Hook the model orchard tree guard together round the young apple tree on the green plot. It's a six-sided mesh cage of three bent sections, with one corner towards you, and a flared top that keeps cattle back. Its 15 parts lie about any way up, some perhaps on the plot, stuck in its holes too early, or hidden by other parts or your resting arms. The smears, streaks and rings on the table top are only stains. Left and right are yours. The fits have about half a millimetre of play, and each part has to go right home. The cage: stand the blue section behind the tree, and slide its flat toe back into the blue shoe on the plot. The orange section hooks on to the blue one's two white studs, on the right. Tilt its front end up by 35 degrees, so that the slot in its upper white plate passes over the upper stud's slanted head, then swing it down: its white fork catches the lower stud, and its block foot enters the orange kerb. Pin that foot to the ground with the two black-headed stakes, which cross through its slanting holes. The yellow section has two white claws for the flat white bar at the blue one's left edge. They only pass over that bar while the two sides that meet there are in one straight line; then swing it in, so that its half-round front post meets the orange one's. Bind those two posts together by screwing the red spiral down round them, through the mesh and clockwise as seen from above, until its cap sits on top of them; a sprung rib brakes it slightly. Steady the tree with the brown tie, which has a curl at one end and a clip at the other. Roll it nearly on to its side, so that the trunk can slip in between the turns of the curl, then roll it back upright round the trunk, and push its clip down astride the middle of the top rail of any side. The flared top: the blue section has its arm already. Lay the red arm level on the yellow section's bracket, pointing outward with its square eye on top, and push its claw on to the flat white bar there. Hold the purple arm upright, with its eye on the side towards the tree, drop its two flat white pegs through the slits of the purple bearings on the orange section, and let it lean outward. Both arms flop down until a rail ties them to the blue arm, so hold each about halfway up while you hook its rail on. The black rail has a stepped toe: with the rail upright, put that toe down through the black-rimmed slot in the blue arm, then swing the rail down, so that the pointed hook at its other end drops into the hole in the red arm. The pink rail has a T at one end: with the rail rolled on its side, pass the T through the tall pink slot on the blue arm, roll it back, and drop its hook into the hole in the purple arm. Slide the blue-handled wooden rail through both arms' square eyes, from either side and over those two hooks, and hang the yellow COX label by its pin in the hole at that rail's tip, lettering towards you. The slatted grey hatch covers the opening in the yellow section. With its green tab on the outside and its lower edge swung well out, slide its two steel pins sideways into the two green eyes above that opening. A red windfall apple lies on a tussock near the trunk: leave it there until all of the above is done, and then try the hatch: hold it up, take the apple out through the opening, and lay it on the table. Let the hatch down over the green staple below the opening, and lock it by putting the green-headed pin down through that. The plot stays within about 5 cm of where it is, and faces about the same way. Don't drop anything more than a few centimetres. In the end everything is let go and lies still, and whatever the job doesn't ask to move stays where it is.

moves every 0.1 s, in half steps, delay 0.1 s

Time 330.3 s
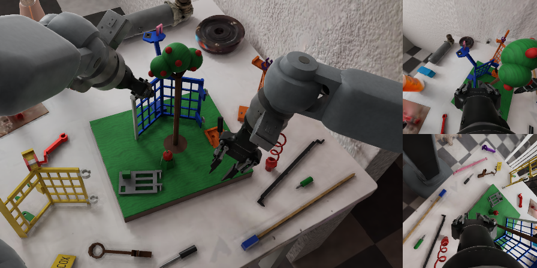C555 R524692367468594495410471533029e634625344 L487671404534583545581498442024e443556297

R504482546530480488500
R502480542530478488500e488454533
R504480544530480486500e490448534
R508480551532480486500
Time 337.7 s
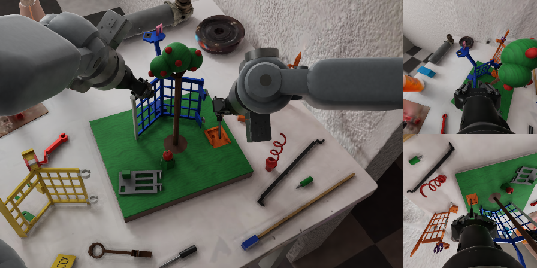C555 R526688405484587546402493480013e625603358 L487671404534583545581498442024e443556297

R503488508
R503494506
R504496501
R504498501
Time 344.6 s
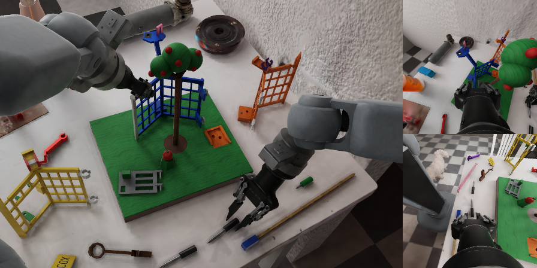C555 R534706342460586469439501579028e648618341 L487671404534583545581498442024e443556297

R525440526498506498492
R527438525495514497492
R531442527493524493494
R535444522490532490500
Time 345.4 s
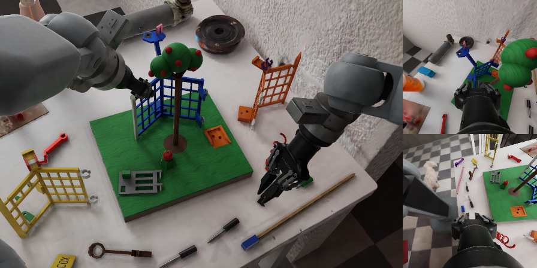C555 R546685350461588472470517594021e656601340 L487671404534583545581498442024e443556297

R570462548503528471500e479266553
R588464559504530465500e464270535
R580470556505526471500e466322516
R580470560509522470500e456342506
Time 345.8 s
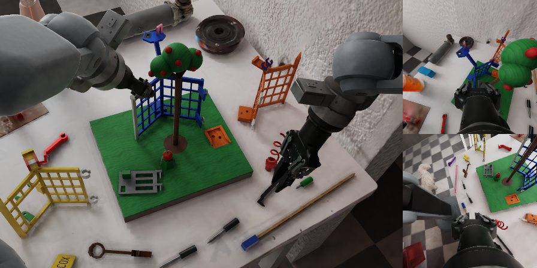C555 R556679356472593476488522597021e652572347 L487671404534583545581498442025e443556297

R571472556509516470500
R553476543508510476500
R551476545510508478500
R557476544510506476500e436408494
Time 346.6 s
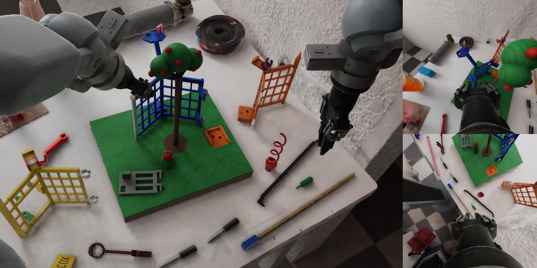C555 R578671375505599490503510599021e628535347 L487671404534583545581498442025e443556297

R516484562513492481500e411460500
R510486573513486481500
R506486576513486483500
R504490575510484490500
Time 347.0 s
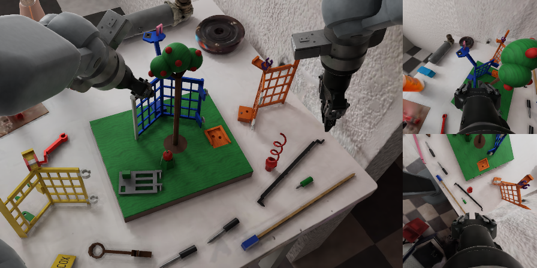C555 R580668388518598499496501600021e613529348 L487671404534583545581498442025e443556297

R503490573509482494500e436486498
R502488577509482496500e436488496
R504488552508488497500
R486492547502490502500
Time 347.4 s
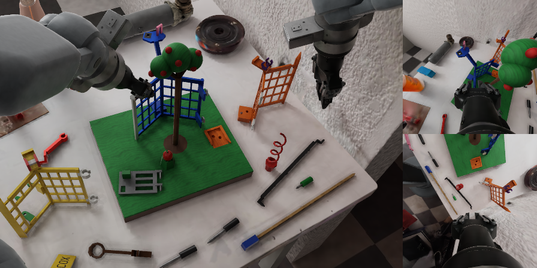C555 R580666401520598507484496599021e603528348 L487671404534583545581498442025e443556297

R467496551499486506500
R457494567501486508500
R472496544501492504500
R467498541497492507500
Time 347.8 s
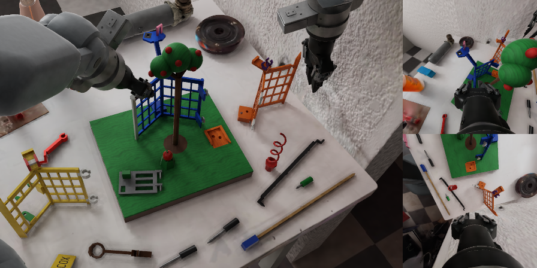C555 R574665411516598509476496597021e600532351 L487671404534583545581498442025e443556297

R453498545494490511500
R449496556496490513500
R463496541499494508500e508534519
R470498534497496507500e514536520
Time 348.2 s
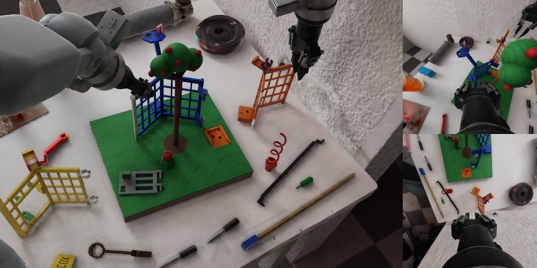C555 R566665420509599506469497595021e598538354 L487671404534583545581498442025e443556297

R466500527494496511500
R471498530496496511500
R480498524497498507500
R481498520497500505500
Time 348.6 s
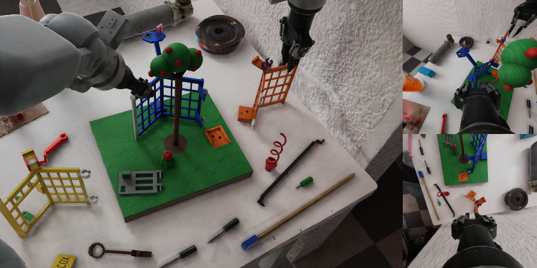C555 R561665424503600503467499594021e599543357 L487671404534583545581498442025e443556297

R482498513497498505500
R484498513e506520509
R488498510499498504500e508520509
R487500506497500505500
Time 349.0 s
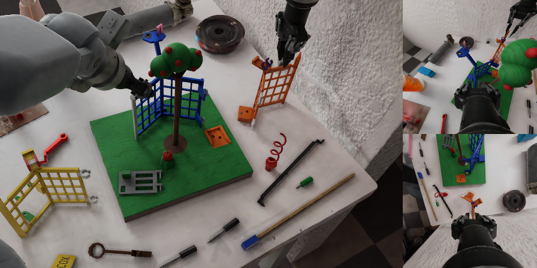C555 R559665427501600501466499594021e598547359 L487671404534583545581498442025e443556297

R489498508497500505500
R487498508
R491498506
R492498501
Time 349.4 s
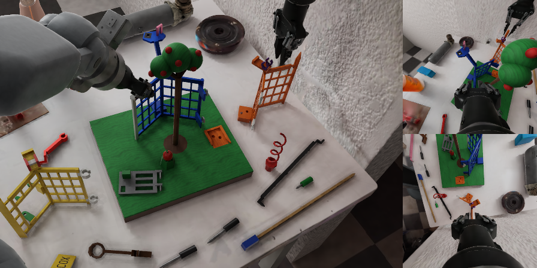C555 R558665428500600500466499594021e598548359 L487671404534583545581498442025e443556297

R494498499
R496498499
R496500499
R496500499
R496500499
R496498499
R496498499
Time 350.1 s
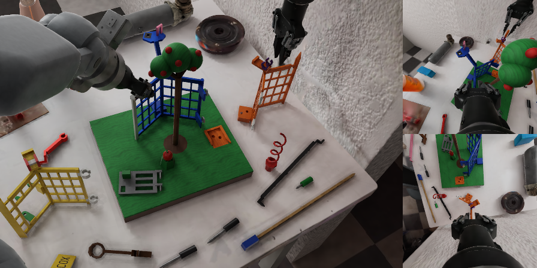C555 R558665428500600500466500594021e598549359 L487671404534583545581498442025e443556297

hold
hold
R498518498
R498536498498498502500
R499532496
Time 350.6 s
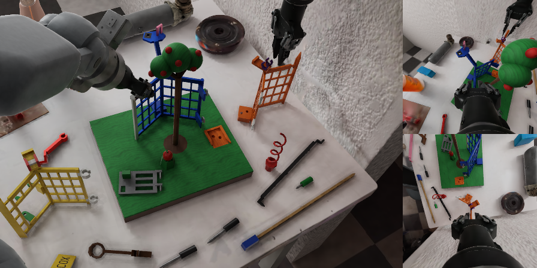C555 R557668428499600500465500594021e598550360 L487671404534583545581498442025e443556297

R502524500
R501520504
R502526500
R500524500e510524508
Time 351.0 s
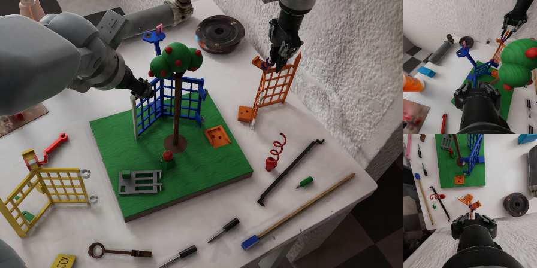C555 R557673428499600499465500594021e598553361 L487671404534583545581498442025e443556297

R500518502e511522506
R500514500
R502512502
R502512502
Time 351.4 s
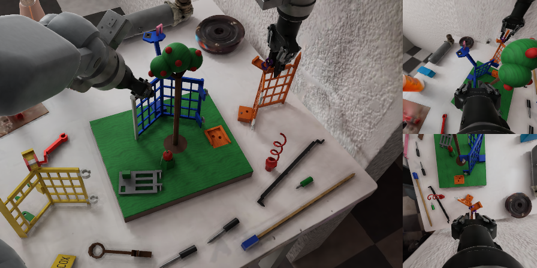C555 R557676428498600499465500594021e598556362 L487671404534583545581498442025e443556297

R502512502
R502510502
R500508502
R501506504
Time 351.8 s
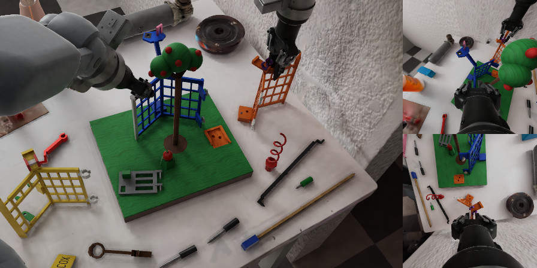C555 R557678427498600499465500594021e598557362 L487671404534583545581498442025e443556297

R501502504500500500479
R500500502500500500479
R500500500500500500487
hold
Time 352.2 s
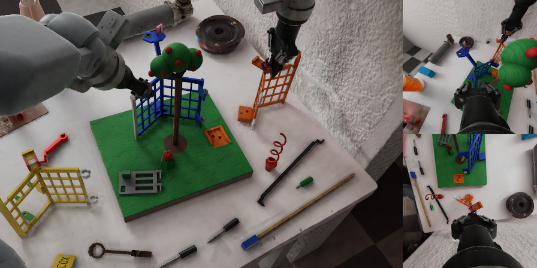C555 R557678428498600499465500594005e598557362 L487671404534583545581498442025e443556297

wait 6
R500472500
R500442500
R500426510510490500496
R499432516519480503495
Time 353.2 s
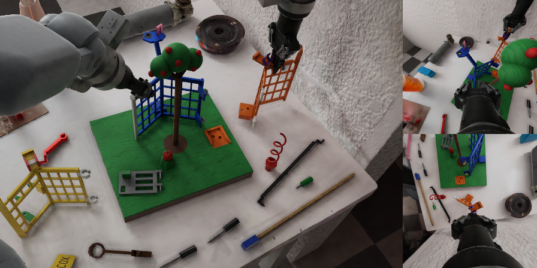C555 R557668429498600503460496592005e601552360 L487671404534583545581498442025e443556297

R498450511519472503496e543454482
R499462508519468503496e544464484
R493464505517466505495
R495462507517466503495
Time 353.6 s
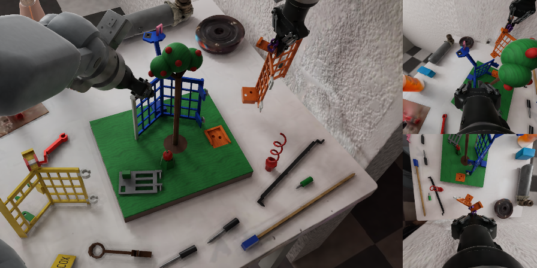C555 R556661431494598516440483578005e608543357 L487671404534583545581498442025e443556297

R500464510516468501495
R500466510514466501495
R500468510513466502495
R502468512513466502495e534486488
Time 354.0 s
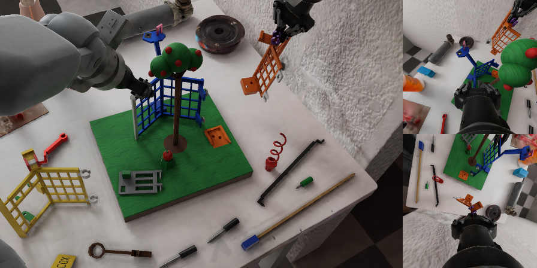C555 R555655433488597523425476561005e612538354 L487671404534583545581498442025e443556297

R501472506512466500495e536490487
R496474503512466500495
R495482495512464500495
R500490490510464498495
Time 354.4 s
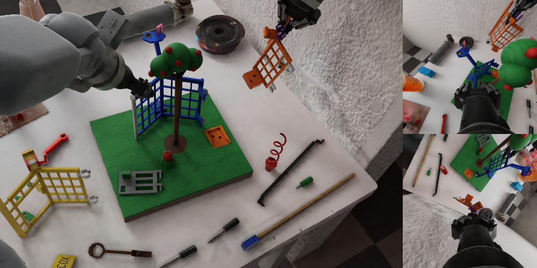C555 R554650433482594529411472537005e618536352 L487671404534583545581498442025e443556297

R505498483508464497495
R505498483509464496495
R505500483509466496495e533502492
R505502481509466494495e533506494
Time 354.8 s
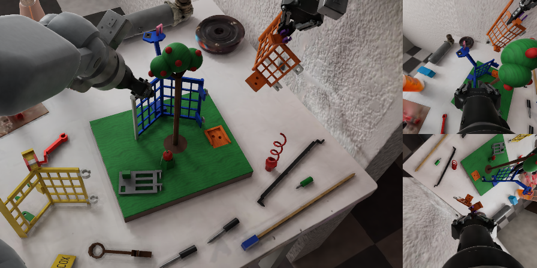C555 R555651430478593529404474510005e622535350 L487671404534583545581498442025e443556297

R498502480509466494495
R496500480507464495495
R501500482507464495495
R507502484509466494495
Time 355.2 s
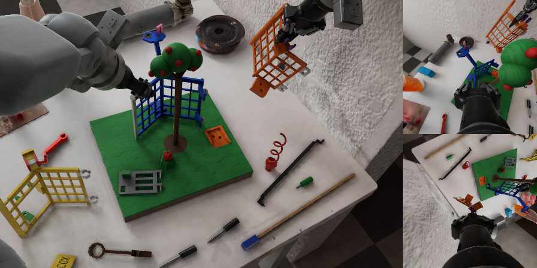C555 R554651426474592529404478482005e627535348 L487671404534583545581498442025e443556297

R505502483509466492495
R503502481509466492495
R503500483509466492495
R505502483508466490495
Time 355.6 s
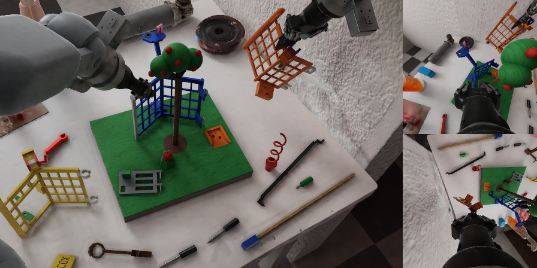C555 R554652422471592528411486456005e629535347 L487671404534583545581498442025e443556297

R505502483508466490495
R503502483509466492495
R503502485509466492495
R503500485509466492495
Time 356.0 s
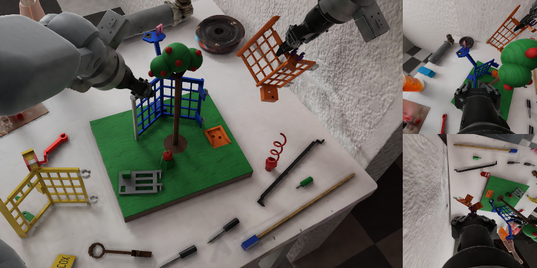C555 R554653418470592526427496431005e630533346 L487671404534583545581498442025e443556297

R504498489508466490495e486480492
R505498493508466490495e480476493
R504498497510466490495
R504498497510466490495
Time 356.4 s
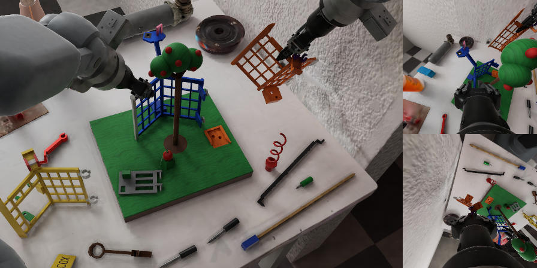C555 R555653416470592524448505415005e628531345 L487671404534583545581498442025e443556297

R501498496508466490495
R502496498508466490495
R502496502506466491495
R503496504506466491495
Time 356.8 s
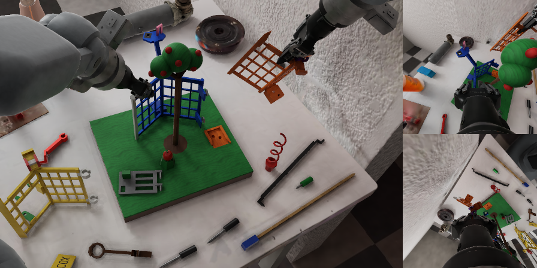C555 R554654414470593520473512405005e626529345 L487671404534583545581498442025e443556297

R503496504508466490495
R504496501506466491495
R502494502504466489495
R503494506504466489495
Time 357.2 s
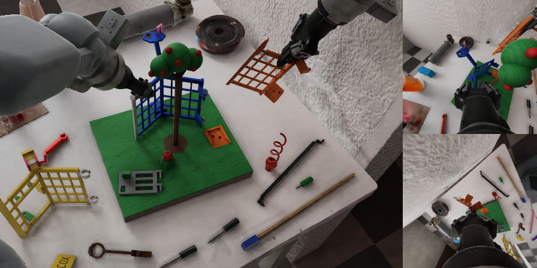C555 R555654412472595516496516401005e622528345 L487671404534583545581498442025e443556297

R503500504502466487495
R506506501501466486495
R508520501499468484495
R512534500497470482495
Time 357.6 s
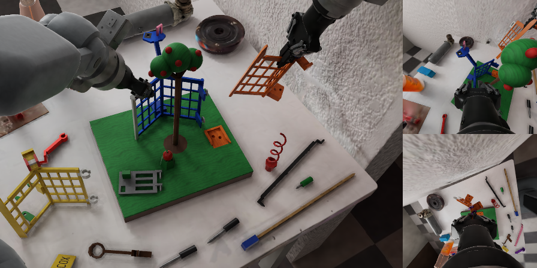C555 R555656411479597508526514404005e613529347 L487671404534583545581498442025e443556297

R518554499496470476495
R520562496495474474495
R512540500497486484495
R513534502498492488495
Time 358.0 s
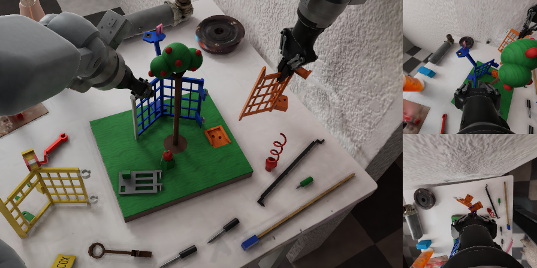C555 R557665409491600503541506409005e605532351 L487671404534583545581498442025e443556297

R513534506497494486495e479528516
R512540498497494486495e479530518
R504530501498496490495
R503518504499498494495
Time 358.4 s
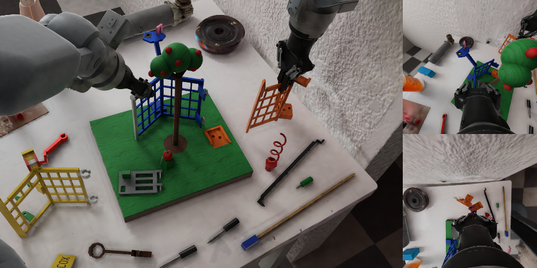C555 R560672409499600500545500411005e601537354 L487671404534583545581498442025e443556297

R501514508
R501514508
R501514506
R501510506e514516508
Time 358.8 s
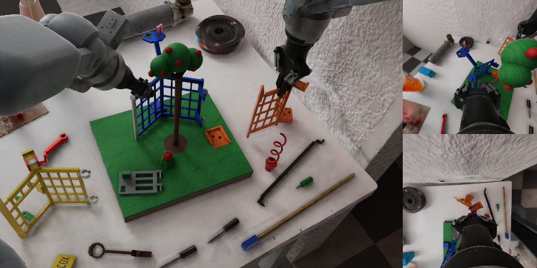C555 R560675409500600500546500411005e600539355 L487671404534583545581498442025e443556297

R499510506e516516507
R499506504
R499506504
R501506508
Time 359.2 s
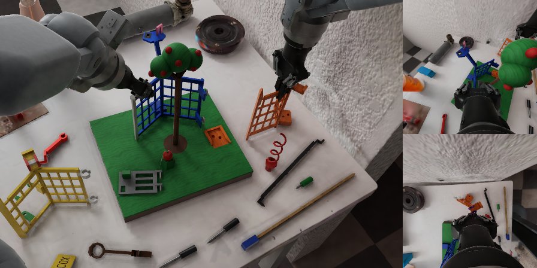C555 R560677409500600500546500411005e601541356 L487671404534583545581498442025e443556297

R501506506
R501502506
R501502506
R501502506
R501502506
R501502506
R501502506
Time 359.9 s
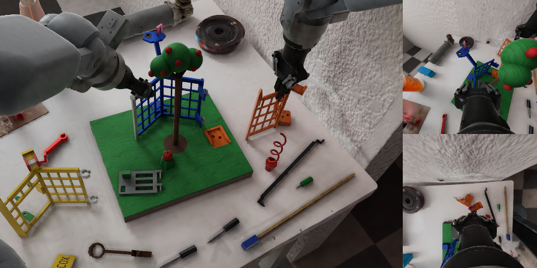C555 R560678409500600500546500411005e601542356 L487671404534583545581498442025e443556297

R503500504
hold
R502500502502500498516
R502500502500500498516
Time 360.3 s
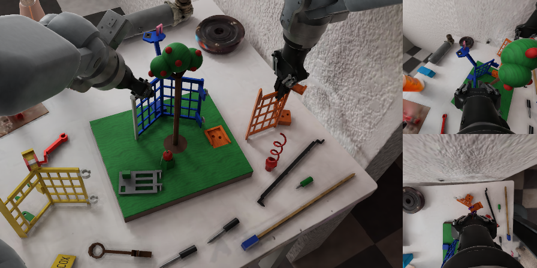C555 R560678409501600500546500411011e601542356 L487671404534583545581498442025e443556297

R500500502500500500514
R501500504500500500505
hold
hold
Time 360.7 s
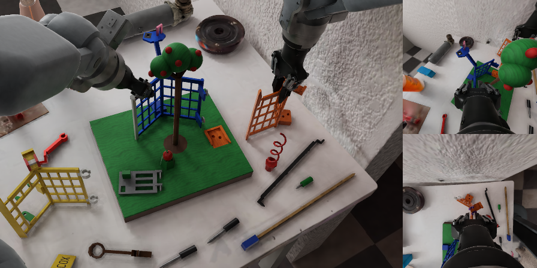C555 R560678409501600500546500411020e601541356 L487671404534583545581498442025e443556297

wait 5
R502476500
R502452500
R498444502507500505507
R498452502511500506507
R501474496520500510506
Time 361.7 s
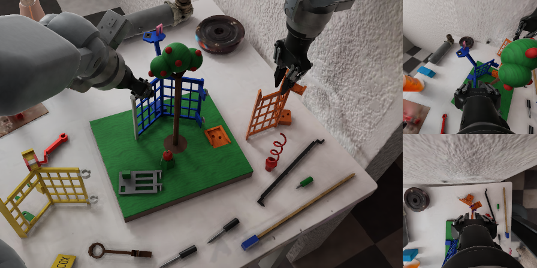C555 R560669410499600504546504411026e605536353 L487671404534583545581498442025e443556297

R497490496530498517500e567472477
R501500484528498519500e575482478
R495498483528498521500
R499498482530498519500
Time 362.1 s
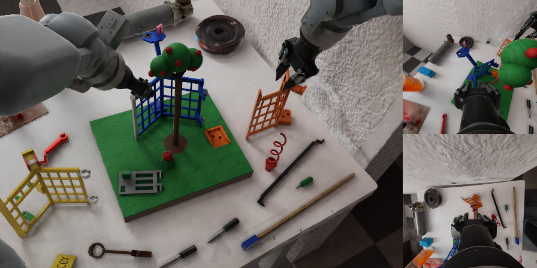C555 R558667411485595527545531416028e616532349 L487671404534583545581498442025e443556297

R504502477530498517500
R503502475530498517500
R503502475530498519500
R505504475530500519500
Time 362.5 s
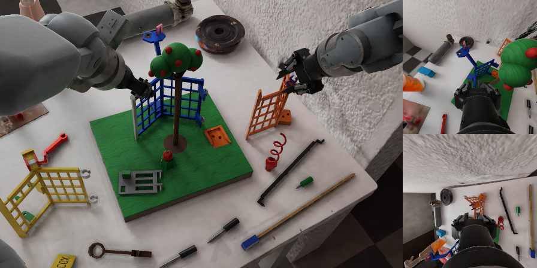C555 R559666410473583549540556427028e627534347 L487671404534583545581498442025e443556297

R507506474530500517500
R505512473530500517500
R505514475530500517500
R507520474528500517500
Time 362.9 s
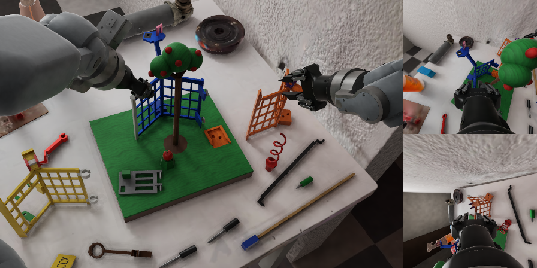C555 R559666407462561569530579447028e636546350 L487671404534583545581498442025e443556297

R508520478530502517500
R510522480530502517500
R507522480530502517500e497592529
R509520484530504517500e489596527
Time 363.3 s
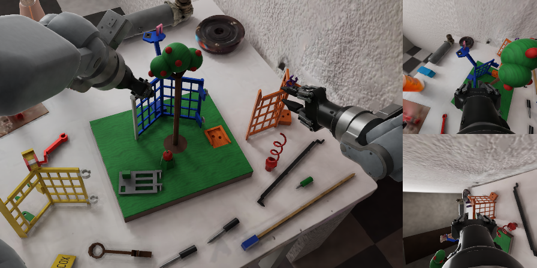C555 R560668404456538582518593467028e639564354 L487671404534583545581498442025e443556297

R507520482529502515500
R509518482529502515500
R512518486525502512500
R510514488518502511500
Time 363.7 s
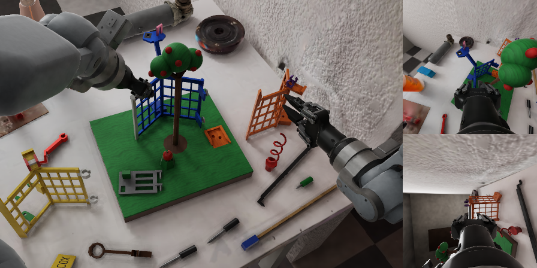C555 R561671401454518587509598484028e639579356 L487671404534583545581498442025e443556297

R505508495511502506500e524550485
R501506496509502506500e531550480
R509502496514504508500
R509504492516502507500
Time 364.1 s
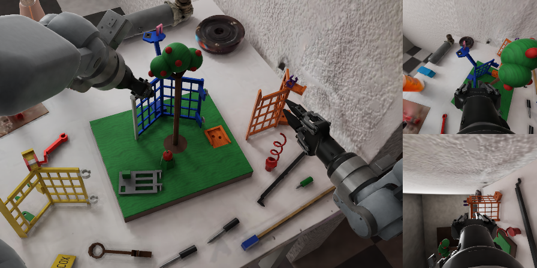C555 R562672400455508589503600493028e642591354 L487671404534583545581498442025e443556297

R506506491516502507500e520560476
R503504495511502506500e528548475
R511504502
R503498504
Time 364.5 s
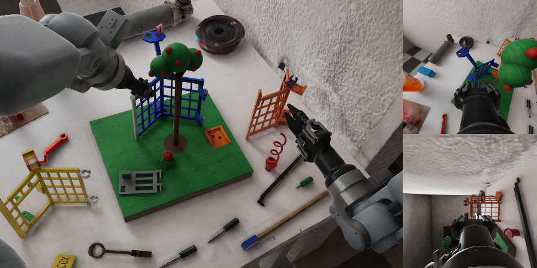C555 R563673399455500589500600500028e644599351 L487671404534583545581498442025e443556297

hold
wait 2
R491498520
R484500535
R479496541500498502500
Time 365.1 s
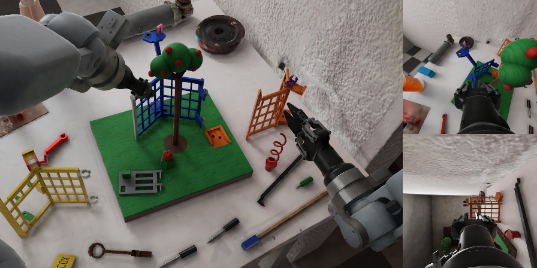C555 R561673402455500589500600500028e644599351 L487671404534583545581498442025e443556297

R488496523e506500497
R491496518e507502495
R495502519
R491498520
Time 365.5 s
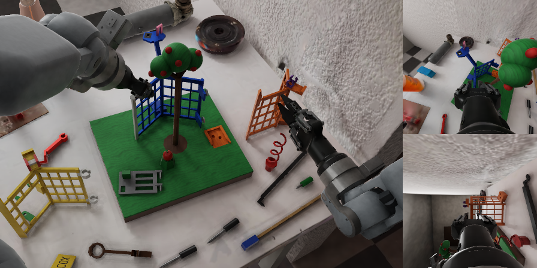C555 R559673406454499589499600500028e643599352 L487671404534583545581498442025e443556297

R489496516
R491496516
R492498514
R492498514
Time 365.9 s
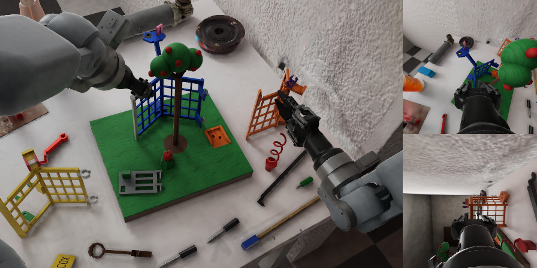C555 R558673409454499589499600500028e642599353 L487671404534583545581498442025e443556297

R492498514
R494496511
R495498507
R497498505500500500472
